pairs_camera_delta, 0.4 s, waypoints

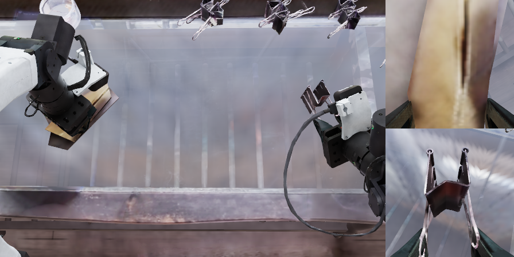R 254 -17 883, -31 -49 81, 91 -40 11, 40. L -234 -21 908, 3 33 94, 79 57 -23, 61. Camera 864, -4 -33 -94

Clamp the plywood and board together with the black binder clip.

R: position x=-1 y=-6 z=-18 rotation rx=-0.2 ry=+0.0 rz=+0.0 grip=-9 | L: position x=+3 y=+1 z=+1 rotation rx=-0.2 ry=+0.0 rz=-0.2 grip=-10
